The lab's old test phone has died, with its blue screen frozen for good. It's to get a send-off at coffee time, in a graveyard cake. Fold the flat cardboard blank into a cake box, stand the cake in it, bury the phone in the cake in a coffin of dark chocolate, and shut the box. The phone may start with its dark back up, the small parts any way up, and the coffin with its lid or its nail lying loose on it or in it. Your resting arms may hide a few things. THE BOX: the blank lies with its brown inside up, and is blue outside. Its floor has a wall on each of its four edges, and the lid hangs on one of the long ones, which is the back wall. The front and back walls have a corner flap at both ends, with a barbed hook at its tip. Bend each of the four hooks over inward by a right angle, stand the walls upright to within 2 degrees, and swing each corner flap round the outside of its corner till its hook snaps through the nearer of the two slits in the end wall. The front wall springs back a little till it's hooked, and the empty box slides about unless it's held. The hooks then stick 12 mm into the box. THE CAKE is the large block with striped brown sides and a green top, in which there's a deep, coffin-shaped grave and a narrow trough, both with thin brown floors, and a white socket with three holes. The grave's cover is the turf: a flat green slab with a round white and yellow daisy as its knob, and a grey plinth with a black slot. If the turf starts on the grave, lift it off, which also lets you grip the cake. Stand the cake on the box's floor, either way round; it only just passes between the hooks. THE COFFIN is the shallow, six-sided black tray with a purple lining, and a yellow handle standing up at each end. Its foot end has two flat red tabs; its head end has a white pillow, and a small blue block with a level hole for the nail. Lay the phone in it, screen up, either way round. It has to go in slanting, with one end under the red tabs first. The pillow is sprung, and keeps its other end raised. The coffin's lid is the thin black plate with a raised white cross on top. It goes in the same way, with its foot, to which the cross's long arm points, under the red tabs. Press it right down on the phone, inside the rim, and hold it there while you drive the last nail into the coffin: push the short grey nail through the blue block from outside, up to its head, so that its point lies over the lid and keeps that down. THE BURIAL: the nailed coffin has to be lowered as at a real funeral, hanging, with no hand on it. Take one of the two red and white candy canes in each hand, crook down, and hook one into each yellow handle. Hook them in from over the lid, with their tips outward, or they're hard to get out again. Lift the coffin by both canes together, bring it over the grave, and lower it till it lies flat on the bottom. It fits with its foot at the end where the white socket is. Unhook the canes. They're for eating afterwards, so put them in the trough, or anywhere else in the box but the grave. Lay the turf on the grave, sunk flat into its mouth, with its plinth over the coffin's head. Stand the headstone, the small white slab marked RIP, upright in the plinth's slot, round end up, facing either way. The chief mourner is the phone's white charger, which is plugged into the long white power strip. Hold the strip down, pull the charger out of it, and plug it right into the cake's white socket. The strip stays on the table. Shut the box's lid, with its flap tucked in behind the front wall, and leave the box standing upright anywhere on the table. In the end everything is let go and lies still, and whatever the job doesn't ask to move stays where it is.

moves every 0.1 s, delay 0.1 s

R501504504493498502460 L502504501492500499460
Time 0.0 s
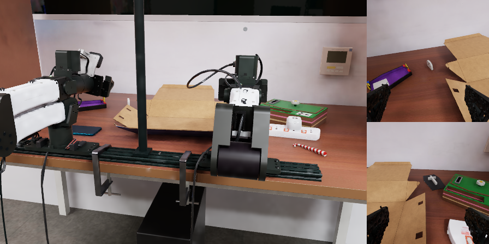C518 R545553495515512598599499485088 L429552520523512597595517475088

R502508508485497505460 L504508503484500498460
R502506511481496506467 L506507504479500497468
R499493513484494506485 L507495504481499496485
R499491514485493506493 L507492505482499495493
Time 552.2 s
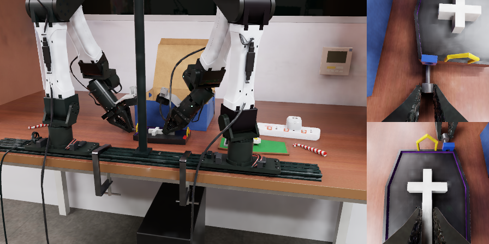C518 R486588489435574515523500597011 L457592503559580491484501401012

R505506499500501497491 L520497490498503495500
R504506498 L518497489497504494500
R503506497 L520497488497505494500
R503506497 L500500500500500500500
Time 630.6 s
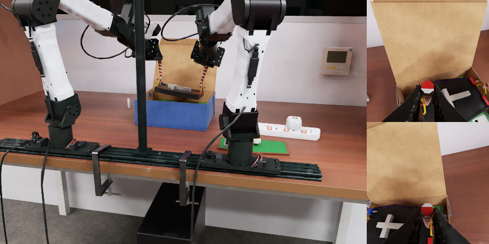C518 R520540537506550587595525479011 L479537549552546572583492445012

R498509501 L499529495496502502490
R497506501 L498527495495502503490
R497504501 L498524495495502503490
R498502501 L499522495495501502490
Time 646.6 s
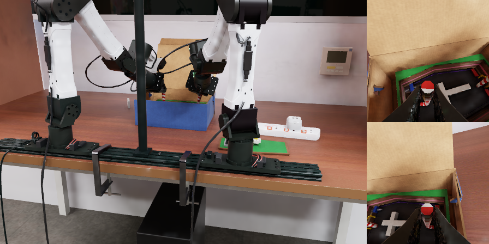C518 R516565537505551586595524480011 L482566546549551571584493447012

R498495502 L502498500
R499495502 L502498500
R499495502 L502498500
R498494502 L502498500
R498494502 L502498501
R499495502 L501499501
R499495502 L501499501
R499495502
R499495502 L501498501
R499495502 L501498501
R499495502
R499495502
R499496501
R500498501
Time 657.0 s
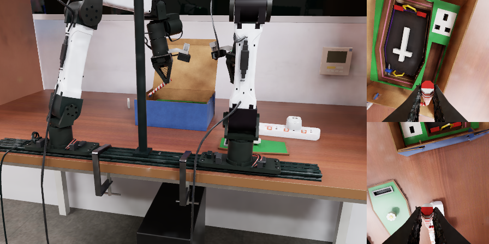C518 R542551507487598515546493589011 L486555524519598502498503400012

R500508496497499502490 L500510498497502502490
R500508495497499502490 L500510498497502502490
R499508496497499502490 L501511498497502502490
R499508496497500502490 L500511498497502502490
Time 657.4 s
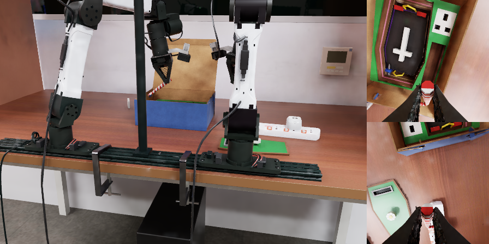C518 R542551507487598515545493589011 L486555524519598502498503400012

R499508496497500502490 L500513498496503503490
R499508496497500502490 L501516497496503504490
R499508495497500502490 L501515498496503503490
R499508495497500502490 L501514498496503503490
R499508495497500502490 L500510498497502502490
R499507496497499502490 L501507499
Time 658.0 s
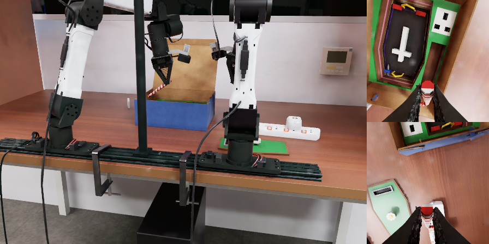C518 R542551507487598514545493589011 L486556524518598502498502400012

R498507496497499502490 L501507499498502501490
R498506497 L501507499
R498505497 L500508498498502502490
R498505497 L500508498498502502490
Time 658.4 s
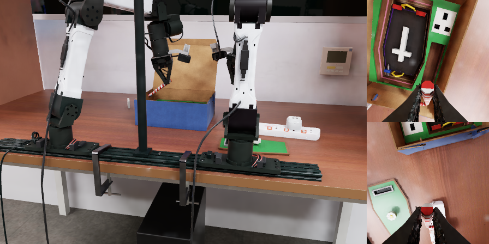C518 R542552507487598513545494589011 L486556524518598502498502400012

R498504498 L500508498498502502490
R498504498 L500508498498502502490
R498504498 L501508498498502501490
R498504498 L501508498498502501490
R498504498 L500508498498501501490
R498504498 L500508498497501501490
R498503499 L500508498497501501490
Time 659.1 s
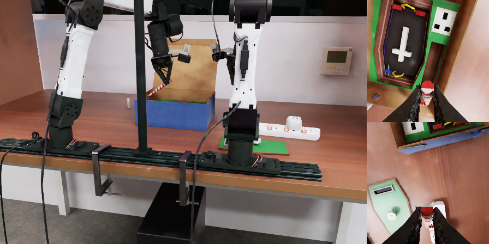C518 R542552507486598513545495589011 L486556524518598502497502400012

R498501499 L500508498
L500507498
L500507498
L501515498498501504490
L502523497498501506490
L502522497497501506490
L501524498497501506490
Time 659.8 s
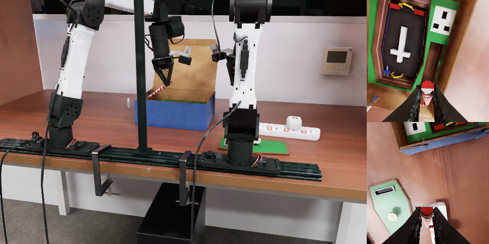C518 R542553507485598512545496589011 L487558523515599501495502400012

L500524499498500506490
L500524498498500506490
L499520498498500505490
L498520497498499505490
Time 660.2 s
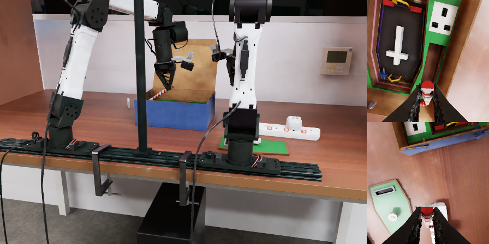C518 R542553507485598512545496589011 L488562523512599501494501400012

L498521498498499505490
L498522497498499505490
L498524497497499505490
L498523496497499505490
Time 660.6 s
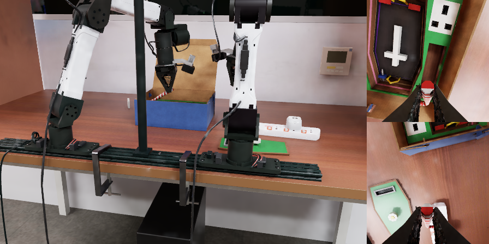C518 R542553506485598512545496589011 L488563523510600501493502400012

L498520497497499505490
L498517497498499504490
L497515497498498503490
L497513497498498502490
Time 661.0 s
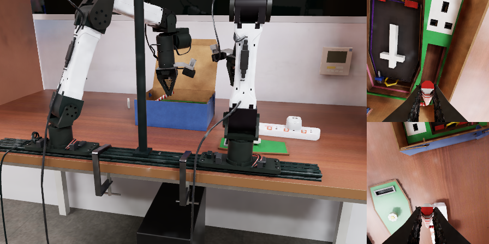C518 R542553506485598512545496589011 L488566523507600501492501400012

L497513497498498502490
L497511497498498502490
L497511497498498502490
L497511497498499502490
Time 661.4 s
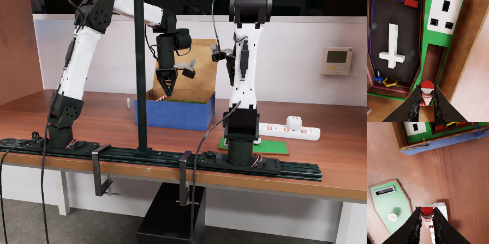C518 R542553506485598512545496589011 L488566523507600501493501400012

L497511497498499502490
L497511497498499502490
L497511497498499502490
L497511497498499502490
L498508498498499502490
L499506499
L500504500
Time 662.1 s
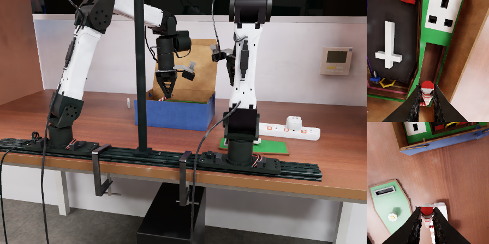C518 R542553506485598512545496589011 L487568523506600500493500400012

L500503500
L500503500
L500502500
L500502500
L500502500
L500502500
L500502500
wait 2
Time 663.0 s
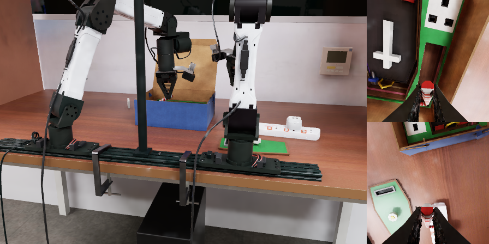C518 R542553506485598512545496589011 L487569523505600499494500400012

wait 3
L501504500500500501490
L501508500500500503490
L501511500500500504490
L502512501500500504490
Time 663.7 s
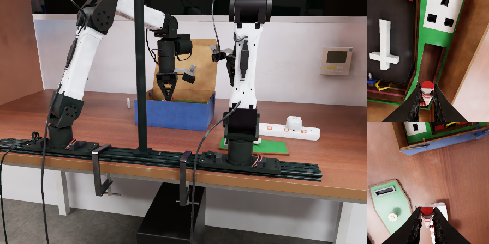C518 R542553506485598512545496589011 L488571522503600498494498400012

L502510502501500504490
L502508502502500503490
L503505503502500502490
L503504503502500502490
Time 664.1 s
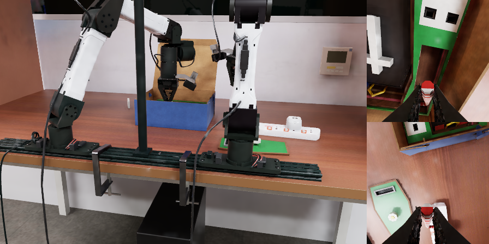C518 R542553506485598512545496589011 L487575522498600498493498400012

L504506503
L504506503501500502490
L505502503
L505500503
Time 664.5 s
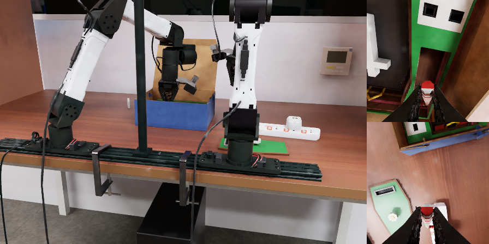C518 R542553506485598512545496589011 L487578522494600498493498400012

L504497503
L504497502
L504497502
L504497503
L504497503
L504497503
L504497503
L504497502
L503498502
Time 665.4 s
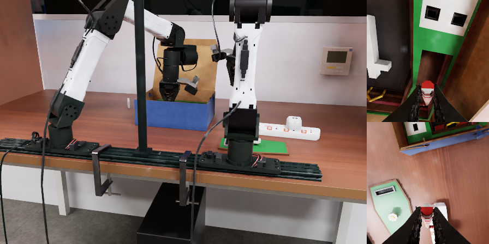C518 R542553506485598512545496589011 L488578522494600499494498400012

L502498501
L502498501
L502498501
L502498501
L501498501
L501498501
hold
L501498500
L501498500
L501498500
L501498500501500499514
L501498501501500499509
L501498500500500499506
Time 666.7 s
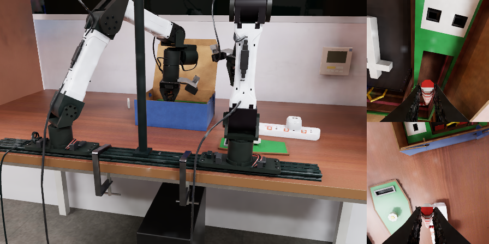C518 R542553506485598512545496589011 L488578522494600499494499400018

hold
hold
hold
hold
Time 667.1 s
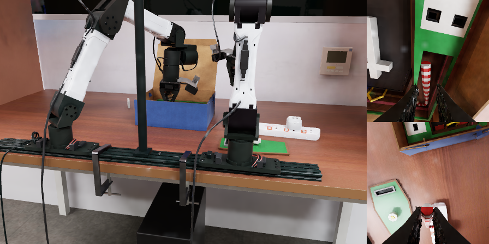C518 R542553506485598512545496589011 L488578522494600499493498400021

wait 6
L501493504501500499507
L502487507501500499507
L502477509503500496500
L500472508505500495500
L495464506507500492500
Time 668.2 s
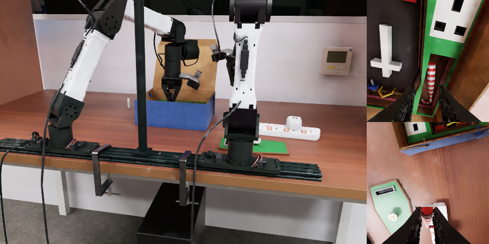C518 R542553506485598512545496589011 L490574524497600501493501400027

L491452507510500489500
L490456506509500490500
L478465505507494493500
L467478504504487495500
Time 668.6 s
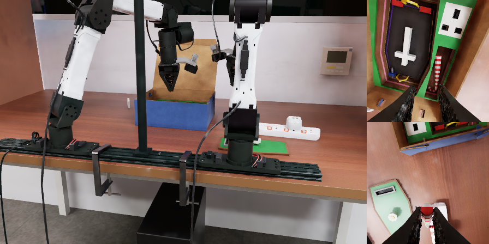C518 R542553506485598512545496589011 L489559526509599511496512401027

L470489502502488498500
L469492503501483498500
L468496503500480498500
L463500507499475498500
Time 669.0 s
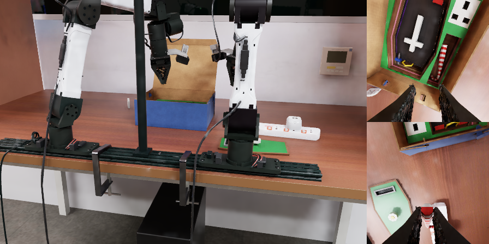C518 R542553506485598512545496589011 L481555528510598514511513401027

L463500510500473498500
L467501511500472497500
L468502512500472498500
R495487505502500500490 L471503511500474498500
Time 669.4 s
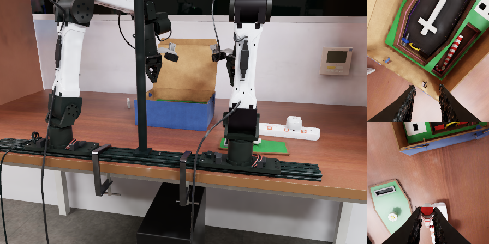C518 R542553506485598512545496589011 L472555532510598516534512407027

R491474510504500500490 L475504510500476499500
R488461518507501499490 L477504509500478499500
R486455525509502499490 L478504509500479499500
R485458525508502500490 L477505510500480500500
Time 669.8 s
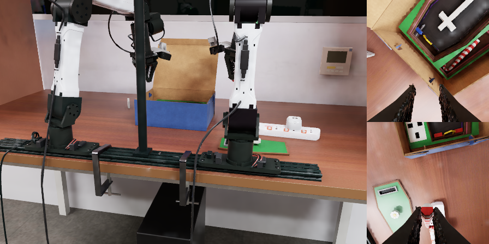C518 R539543509485598516543492590011 L467555537509598518557510418027

R486462524507503500490 L477507510500480500500
R485464526508503500490 L478508512500480500500
R483465528509503500490 L478510512499480501500
R482466529510503501490 L478511513499480501500
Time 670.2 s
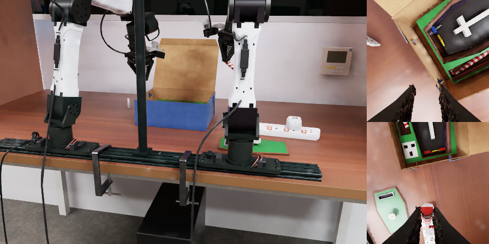C518 R534532514485596522543486589011 L463555541509598520569508428027

R481468530510503501490 L479513515499479501500
R480470531511503501490 L480515517498479501500
R479471531511503502490 L480516517498479501500
R477473531510504502490 L481514520499480501500
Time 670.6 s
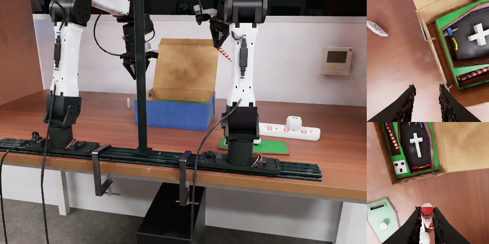C518 R526521524483592535543475587011 L457558545507598520583506445027

R475474532510504503490 L482511522500480501500
R474476530510504503490 L483510523501480501500
R472487530507504503490 L482511524500479500500
R469496531504504503490 L482511525500479500500
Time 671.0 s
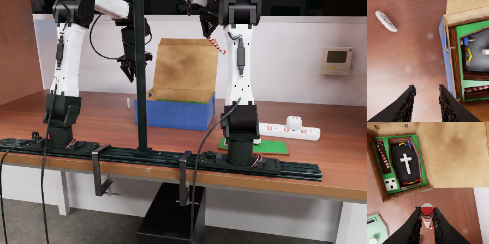C518 R517514532480587544543468584011 L454560551505598520592504461027

R469503531502503503490 L482511525500479500500
R470513528499504502490 L483513525500480501500
R471520523497504502490 L482513526500480501500
R471523521496504502490 L482514527500480501500
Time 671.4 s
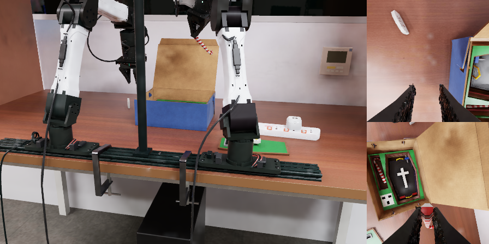C518 R507518540477588542544470585011 L451563558503598520598502479027

R468523516495504501490 L481515529500479501500
R466522511495504501490 L481516530500479501500
R465521506495503501490 L481517530500479501500
R466511495496503502490 L481519531499479501500
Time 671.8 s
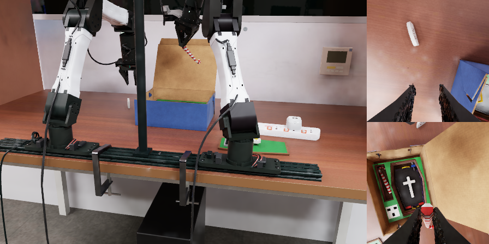C518 R497525543476590536544476587011 L448566567501598521600500495027

R466502487497504502490 L481521532499479501500
R468497482498504502490 L480521530498480501500
R475507478495504500490 L483517518498485502500
R484518474492505498490 L486512508498490503500
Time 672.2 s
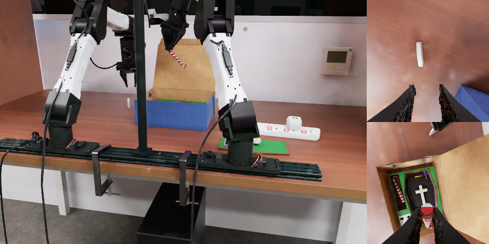C518 R485528538475592531543482589011 L445570577500598522599497514027

R489519474492505497490 L490507502499495503500
R492520479494504497490 L491506501499496503500
R492522484496504497490 L491507500498497503500
R495524487497504497490 L491507500498498503500
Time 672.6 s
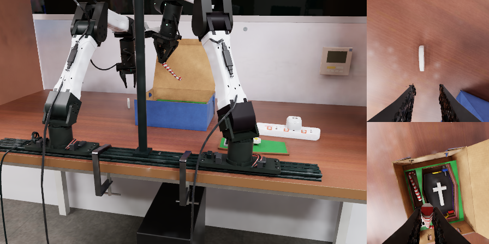C518 R480540529479596518543492590011 L444571578499598522598496518027

R497516491499503497490 L491507500499498504500
R498511494500503498490 L490508500498498504500
R498507496501503499490 L490508499498498504500
R498506496501503499490 L491508499498498504500
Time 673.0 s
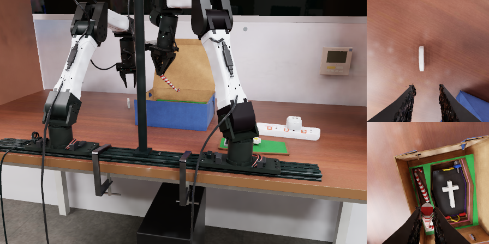C518 R479549526483598513544496590011 L444571579499598522598496519027

R497505496501502499490 L491508499498498504500
R497502498 L491508499498498504500
R498500499502502499490 L491508499498498504500
R498499499 L491508499498498503500
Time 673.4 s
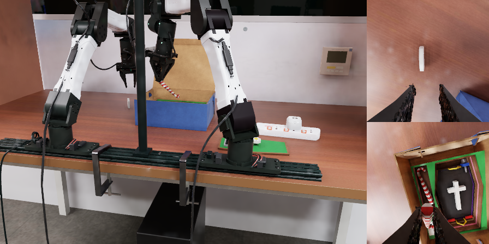C518 R479553525484598510544498590011 L444571579499598522598497519027

R498499499502502499490 L492508499498499503500
R498501499 L493507499
R498501500502502500490 L494506499
R498499500 L494506499
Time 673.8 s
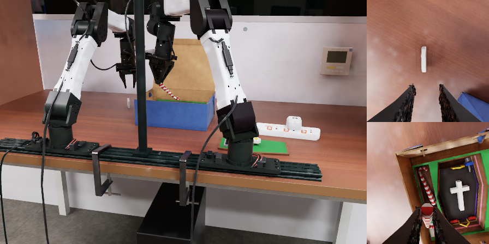C518 R478556524485598509544499590011 L444571579498598522598498519027

R498495501 L494505499
R498493502503501500490 L494505499
R498493502503501500490 L495505499
R498493502503501500490 L497504499
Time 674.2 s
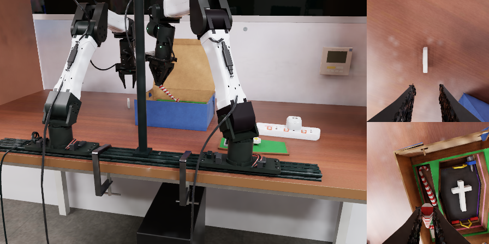C518 R479557523485599508545499590011 L443572579497598521598499520027

R498493502503501500490 L497504499
R498493502503501500490 L497504499
R498493502503501500490 L497503499
R498493502503501500490 L497503499
R499493503503501501490 L497503499
R500493503503501501490 L497503499
